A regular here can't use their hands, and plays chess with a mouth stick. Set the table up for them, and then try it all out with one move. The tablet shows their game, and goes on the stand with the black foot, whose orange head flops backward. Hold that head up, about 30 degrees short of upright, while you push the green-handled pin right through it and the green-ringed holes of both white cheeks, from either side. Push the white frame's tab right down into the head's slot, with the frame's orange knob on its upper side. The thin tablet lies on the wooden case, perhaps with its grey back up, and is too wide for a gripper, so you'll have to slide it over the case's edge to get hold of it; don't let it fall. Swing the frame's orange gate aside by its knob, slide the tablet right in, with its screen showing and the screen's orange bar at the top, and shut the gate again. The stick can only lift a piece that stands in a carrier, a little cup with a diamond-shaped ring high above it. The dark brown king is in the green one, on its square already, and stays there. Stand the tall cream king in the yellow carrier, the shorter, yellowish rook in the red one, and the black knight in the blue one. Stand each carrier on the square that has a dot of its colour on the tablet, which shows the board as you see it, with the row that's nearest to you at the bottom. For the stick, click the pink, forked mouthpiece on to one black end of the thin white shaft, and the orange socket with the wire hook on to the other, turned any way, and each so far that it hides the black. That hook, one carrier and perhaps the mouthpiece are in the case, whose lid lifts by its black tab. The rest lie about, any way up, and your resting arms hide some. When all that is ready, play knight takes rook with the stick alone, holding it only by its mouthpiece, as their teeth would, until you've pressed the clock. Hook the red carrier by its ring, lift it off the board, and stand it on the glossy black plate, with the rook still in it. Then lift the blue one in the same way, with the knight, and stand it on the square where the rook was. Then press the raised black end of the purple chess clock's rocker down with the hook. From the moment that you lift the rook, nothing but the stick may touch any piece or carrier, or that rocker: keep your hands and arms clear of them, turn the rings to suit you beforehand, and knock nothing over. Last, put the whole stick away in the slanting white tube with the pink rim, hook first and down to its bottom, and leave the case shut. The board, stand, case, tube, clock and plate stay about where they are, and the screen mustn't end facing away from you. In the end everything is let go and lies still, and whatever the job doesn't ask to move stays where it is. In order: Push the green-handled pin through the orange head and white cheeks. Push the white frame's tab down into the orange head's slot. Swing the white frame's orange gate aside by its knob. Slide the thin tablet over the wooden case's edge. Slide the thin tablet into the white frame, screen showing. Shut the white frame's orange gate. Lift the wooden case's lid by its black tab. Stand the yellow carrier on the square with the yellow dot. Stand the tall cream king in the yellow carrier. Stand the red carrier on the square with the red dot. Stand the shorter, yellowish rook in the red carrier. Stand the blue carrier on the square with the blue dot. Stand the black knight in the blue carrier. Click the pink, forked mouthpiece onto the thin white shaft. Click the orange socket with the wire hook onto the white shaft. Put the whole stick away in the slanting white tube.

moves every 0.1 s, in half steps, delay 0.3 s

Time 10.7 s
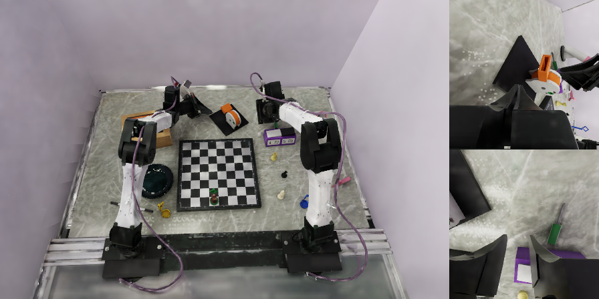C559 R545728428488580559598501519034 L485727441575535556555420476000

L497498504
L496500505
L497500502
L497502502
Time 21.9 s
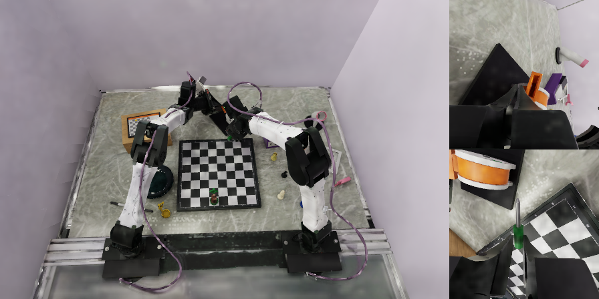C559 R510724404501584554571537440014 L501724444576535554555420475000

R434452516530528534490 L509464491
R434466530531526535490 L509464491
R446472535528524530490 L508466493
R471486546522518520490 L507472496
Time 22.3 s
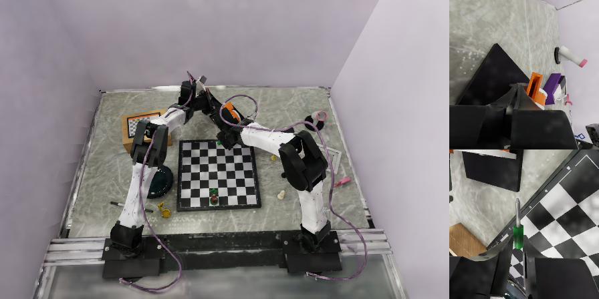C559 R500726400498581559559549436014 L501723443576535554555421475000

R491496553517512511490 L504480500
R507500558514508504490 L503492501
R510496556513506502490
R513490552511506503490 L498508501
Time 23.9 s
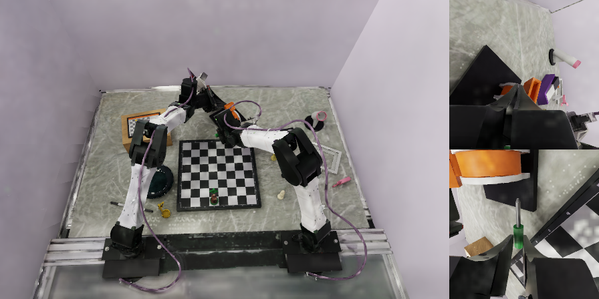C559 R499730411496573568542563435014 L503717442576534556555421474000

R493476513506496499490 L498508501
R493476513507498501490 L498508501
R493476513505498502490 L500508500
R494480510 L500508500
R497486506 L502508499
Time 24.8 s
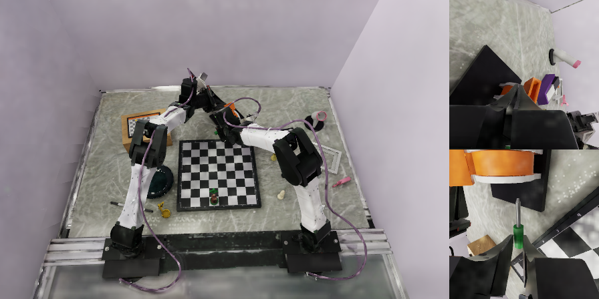C559 R498727413494572570544564437014 L503717442576534556555421474000

hold
hold
hold
hold
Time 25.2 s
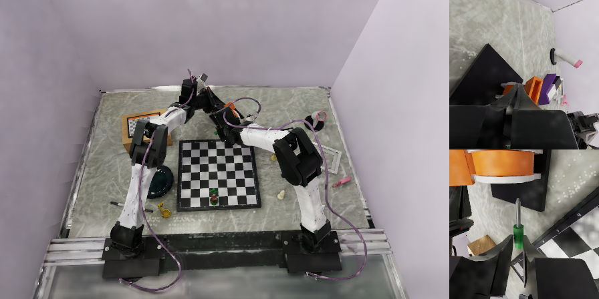C559 R498727413494572570544564437014 L503719442576535555555420475000

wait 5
R505496502 L501494497494500501500
R509496504496500497490 L503492494490500503500
R514494504495498496490 L503494494492500502500
R515492506494496494490 L502498495494500501500
R514492504494494494490
R513492502492494493490
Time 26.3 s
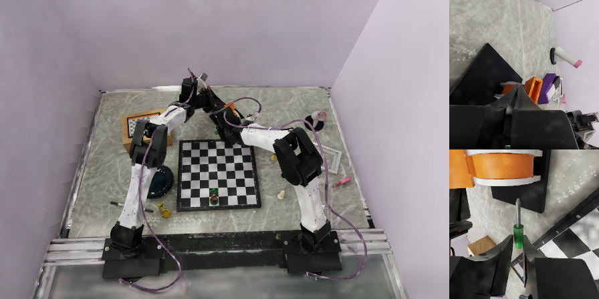C559 R499727414495572569544564437014 L503718442576536555555420476000

R508494498493494495490
R503496496495494496490
R499500494496496497490 L502496499
R498502492496496497490 L502496499
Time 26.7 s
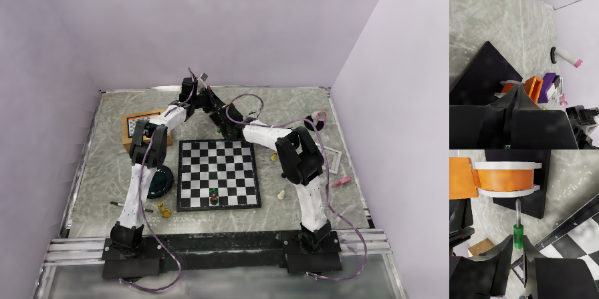C559 R502726415496573568545562436014 L503718442575537554556420477000

R498502492 L501496502
R499502494 L501494502
R497500495 L501494502
L501496502
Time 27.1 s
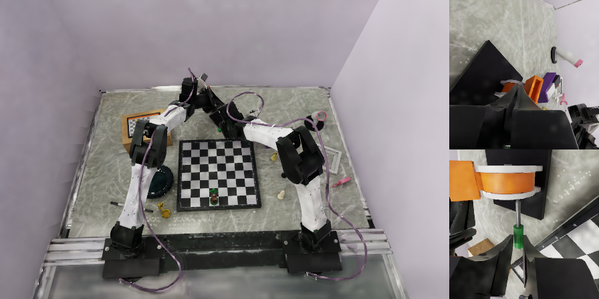C559 R502726415496574567546561436014 L502719442575538554556420478000

hold
R499496503
hold
hold
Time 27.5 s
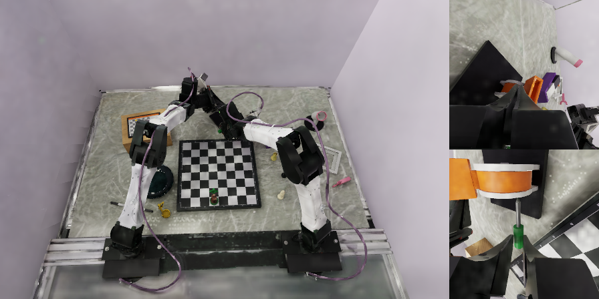C559 R502726415496575566547560435014 L502718442575538554556420478000

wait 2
R505500504
R509502509
R508500507
R507502505
R505502504
hold
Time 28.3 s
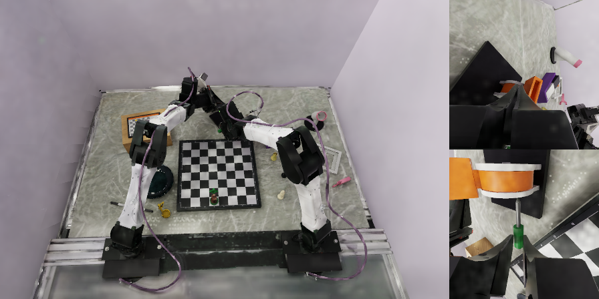C559 R502726415496575566547560435014 L503718442575538554556420478000

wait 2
R496500497
R490498494500498500490
R489498492
R489496492
R491496491
R491496491
R491496491
R492496493
R492496493
R492496493
R492496493
R492496493
R495496496
R500494500
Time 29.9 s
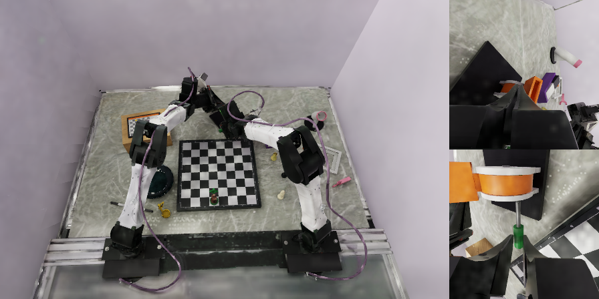C559 R503726415496575566548560435014 L503718442575538554556420478000

R504494503
R502494503
R502496503
R502496503
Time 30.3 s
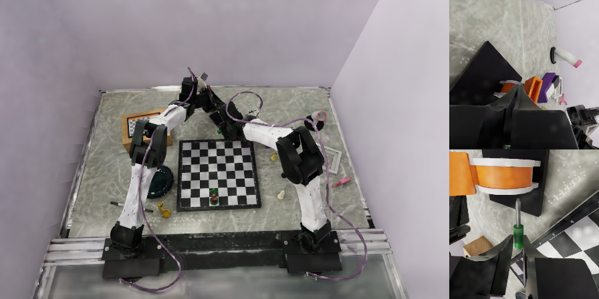C559 R502726414495575566549559436014 L503718442575538554556420478000

R504496503
R504496503
R504496503
R503496501
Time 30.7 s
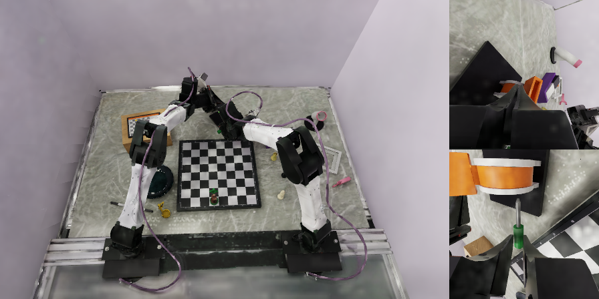C559 R502726414495575566548559435014 L503718442575538554556420478000

R501498502
hold
hold
hold
R506502503
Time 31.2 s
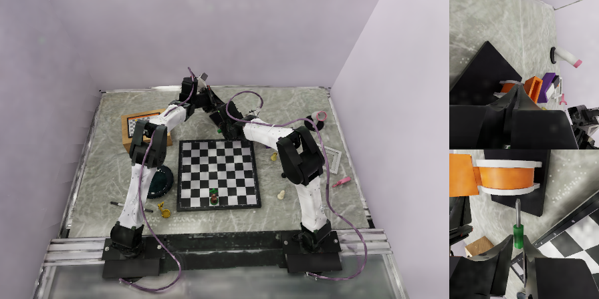C559 R502726414495575566548560436014 L503718442575538554556420478000

R511500508498502501490
R515500510
R515500510
R515500510
R509500509
R504500503
hold
R504500503
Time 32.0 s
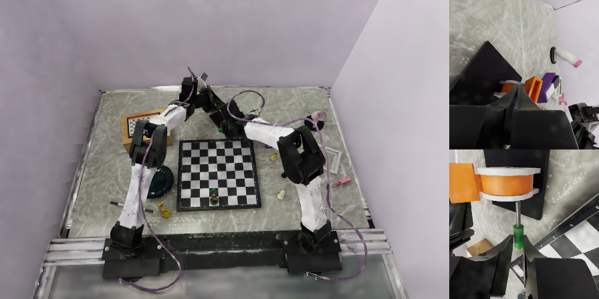C559 R503725415496575566547560435014 L503718442575538554556420478000

R504500503
R504500503
hold
hold
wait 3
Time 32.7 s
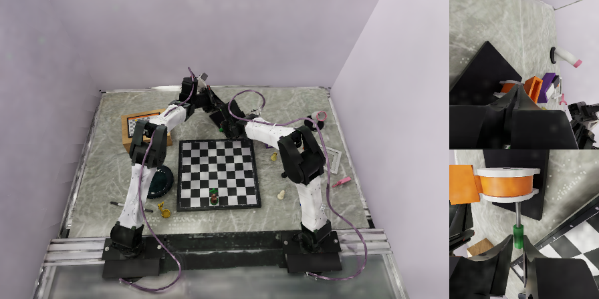C559 R503726415495575566546560435015 L503718442575538554556420478000

hold
R504500503
R507500505
R509500509502502499490
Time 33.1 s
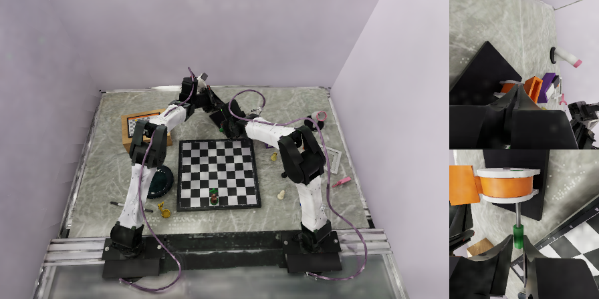C559 R504726415495575565547560435015 L503718442575538554556420478000

R512500509
R512500509
R511500508
R509500509
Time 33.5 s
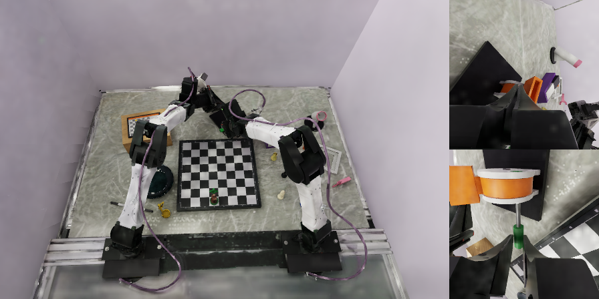C559 R504726415495576565547559435015 L503718442575538554556420478000

R509500509
R509500509
R509500509
R509500509
R508500507
R508500507
R507500505
R505500504
R505500504
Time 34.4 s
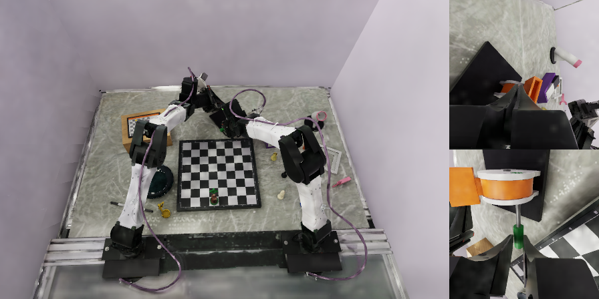C559 R504726416495576565547559435015 L503718442575538554556420478000

R504500503
hold
hold
hold
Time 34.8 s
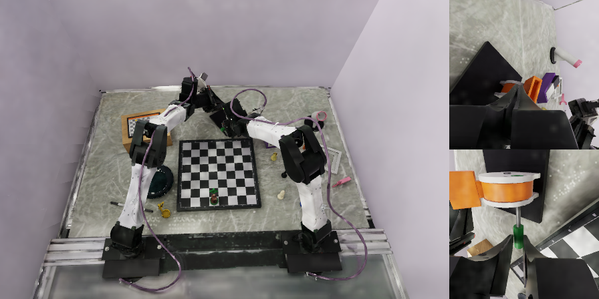C559 R505726416495576565547559435015 L503718442575537554556420478000

R504500503 L493508504486500492500
R507500505502498499490 L486516512474500482500
R511500508 L487516510474500482500
R514502508 L490520499477502488500
R515502510 L483518491481500495500
R514500508 L484510495487500498500
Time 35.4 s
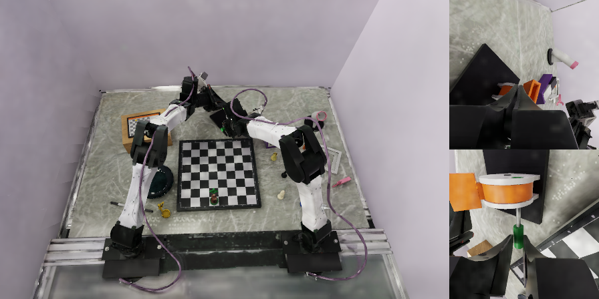C559 R506726417496575565547559435015 L504718443577536553552417479000

R514500508 L482510496490500499500
R514500508499494503490 L482510496491500500500
R511500508499494503490 L483510498493500499500
R509500509499494503490 L487508498
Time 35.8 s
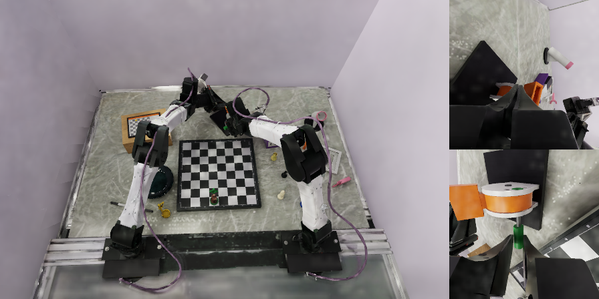C559 R509726419497575566547559435015 L504719443579535551549414484000

R507500508497494504490 L495506498
R507500508498494505490 L501506497
R507500508498494505490 L504504495
R503500505498496508490 L503504498
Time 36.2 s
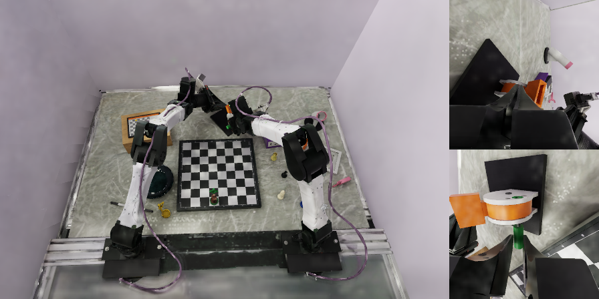C559 R512726420498575567548559435015 L502719443579536550549414487000

R497498504498496508490 L503504498
R497498502498498508490 L503504498
R497498502498498508490 L503504498
R497498502498498508490 L503504498
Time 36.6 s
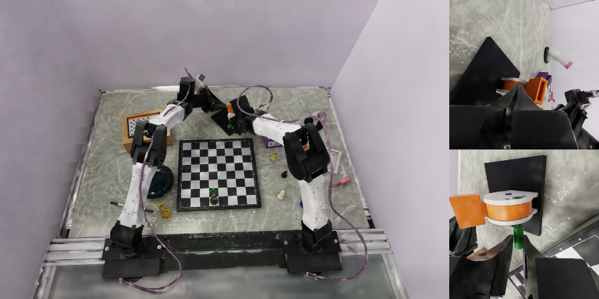C559 R513726421498575566550558436015 L502720443579537550549414487000

R495498503498498508490 L503504498
R497500502499498507490 L502504499
R497500502
R497498502
R497498502
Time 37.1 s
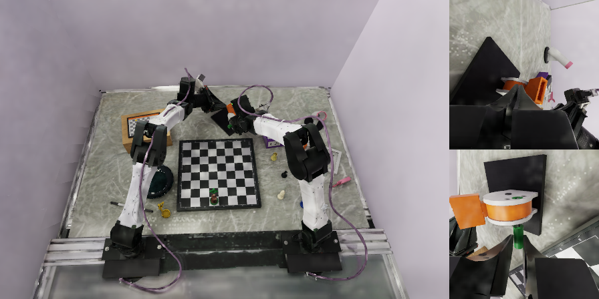C559 R513726421497575566550558436014 L502720443579537550549414487000

R497498502
R497498502
R497498502
R500498504
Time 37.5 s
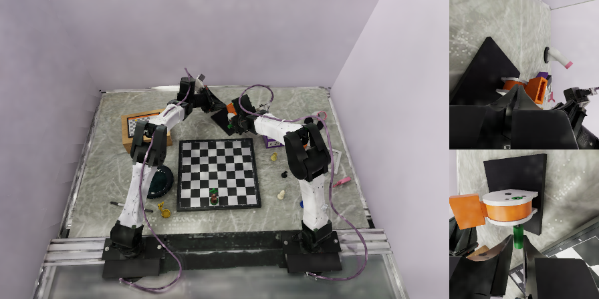C559 R513726421495576565549559436014 L502720443579537550549414487000

R507498508
R509498511504500503490
R508498510
R508498510
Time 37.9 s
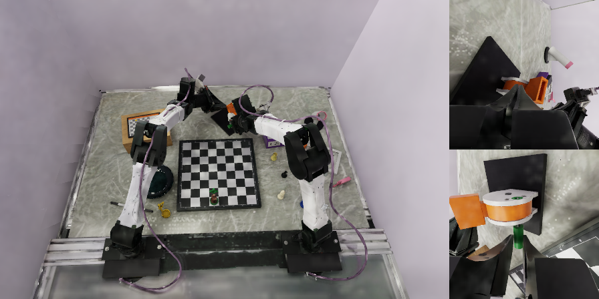C559 R513726421495575565549559436014 L502720443579537550549414487000

R507498505
R506498503
R506498503
R506498503
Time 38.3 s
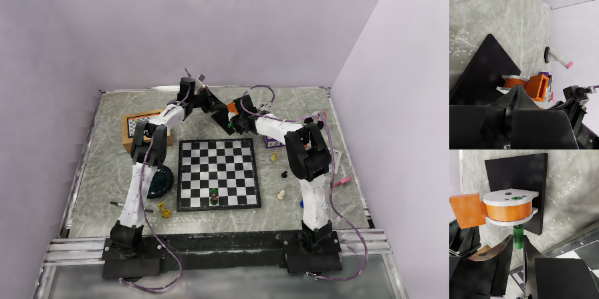C559 R513726422493575566548561437014 L502720443579537550549414487000

R505498502
R505498502
R504498503
R504498503
R504498503
R504500503
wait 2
R502500499
R500502500
R500502500500500500519
R500502500500500500519
R500502500500500500518
R488508486494496501500
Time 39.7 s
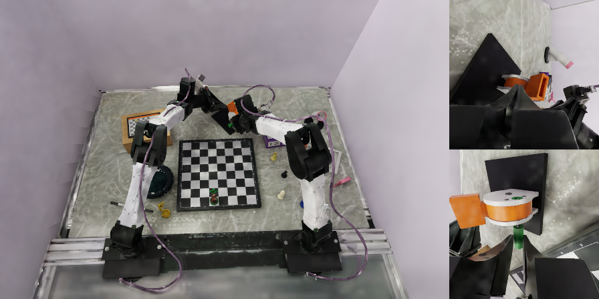C559 R514726422493574566548561437014 L502720443579537550549414487000

R477514474491492500500
R480514477491492500500
R484514479491494500500
R486512478491494500500
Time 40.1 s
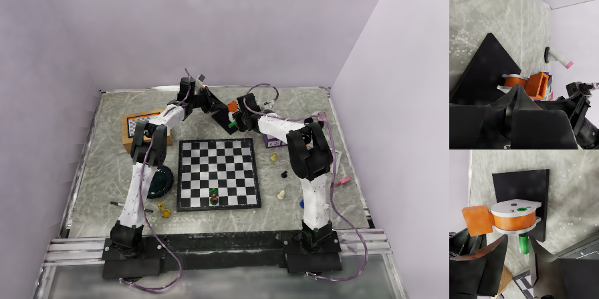C559 R517724426496572569546563437032 L502720443579537550549414487000

R487512480491494500500
R489510483493494499500
R491508489496496500500
R494504494
hold
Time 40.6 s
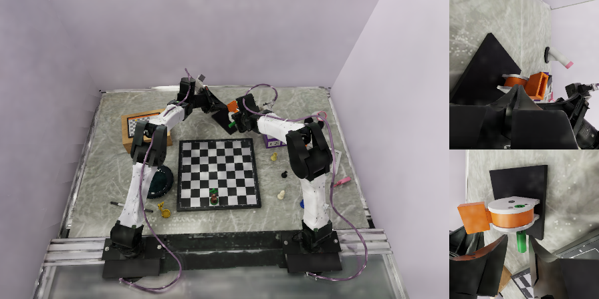C559 R516725424496573568547562437032 L502720443579537550549414487000

hold
hold
hold
R498484485 L478490485
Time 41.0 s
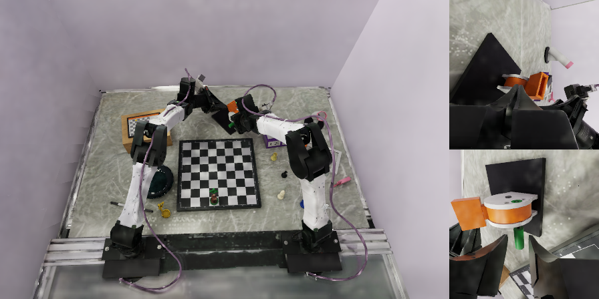C559 R515726423494574567548561436032 L502720443579537550549414487000

R499464469 L454480471
R501446452502494499500 L438468454498500501500
R507434443503490496500 L427422456508498498500
R515456462504484491500 L450396455515496494500
R520488482504478486500 L481402444517496493500
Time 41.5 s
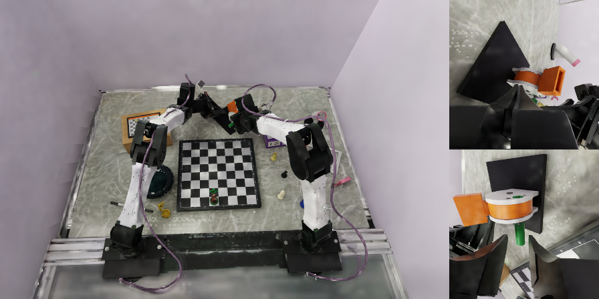C559 R514723421493574567548561437032 L499728438578542547551414493000

R522518495504472482500 L510432431512496493500
R522534499500476484500 L512454452508496493500
R516526505503474485500 L517470447504492495500
R515514515508472486500 L517468447504488495500
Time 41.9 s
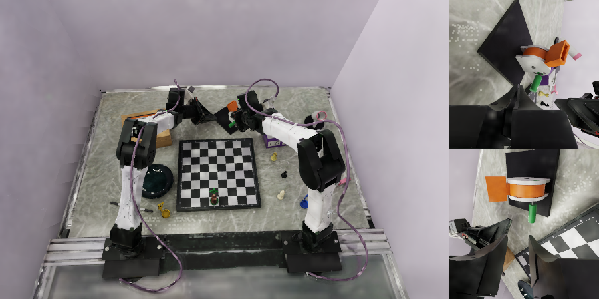C559 R514712416489571570552564443032 L490725428576544548552414496000

R513512516511470487500 L512468439502486495500
R511512512509474488500 L514452463506488494500
R512514514513470486507 L513440495512490493500
R513512516515464482507 L508440514512490493500
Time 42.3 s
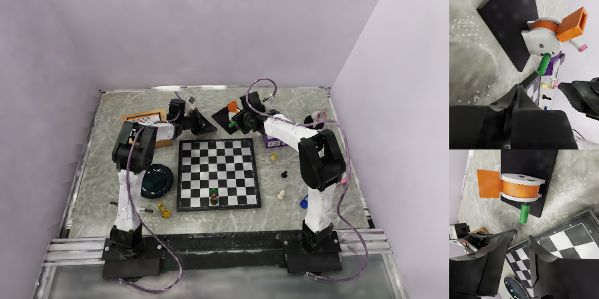C559 R515714415485572568562560450032 L491729416575546547552415501000

R514512517521456479508 L503446517510492494500
R516510521524454477500 L502452512509494495500
R514508522526452477506 L501452511507494496500
R512506521529450477500 L501454511507494496500
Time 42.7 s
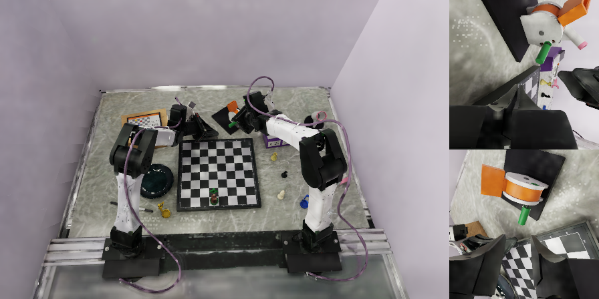C559 R516715416480570569572558462039 L493728412574545549551414502000

R510506522530450476506 L502458508507496496500
R512508521532452475500 L503470505
R513508523534452474506 L503490501
R513506523536454473500 L502506499
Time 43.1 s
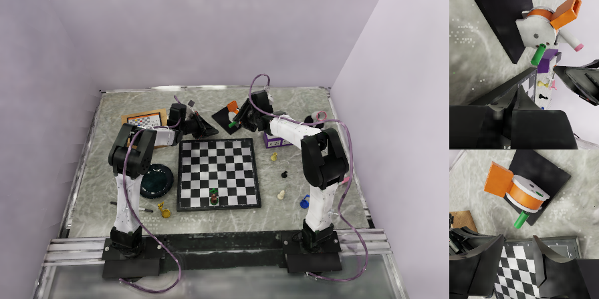C559 R517715418471566570583554483045 L492725413574544552550414501000

R513506523537454475500 L501510497
R513508523538456474500 L501510497
R513508523538456474500 L501510497
R513506523540458473500 L501510497
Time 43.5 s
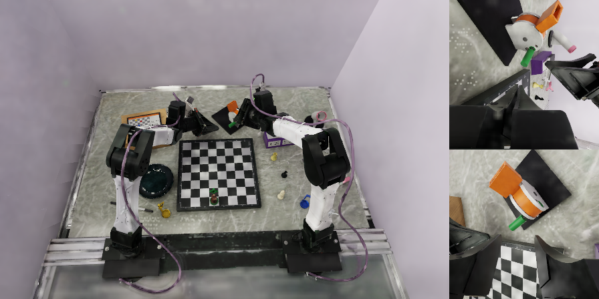C559 R519715419464561571588547504051 L493721414574541553549413499000

R511506524541458475500 L501510497
R513508523541460475500 L501508497
R513508523541460475500 L499508498
R513510523543460474500 L499508498
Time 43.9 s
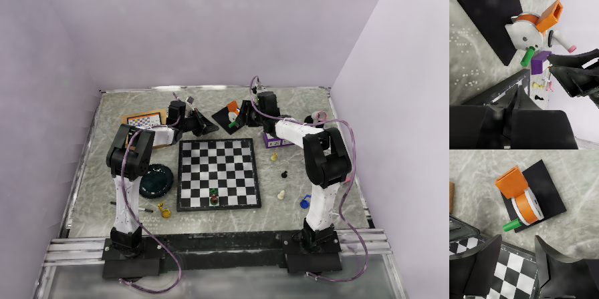C559 R520715421456554571590533530051 L493721414574541553549413499000

R512510521543460474500 L499508498
R512514521543462474500 L499508498
R509518516532472480500 L499508498
R505520513523480487500 L499508498
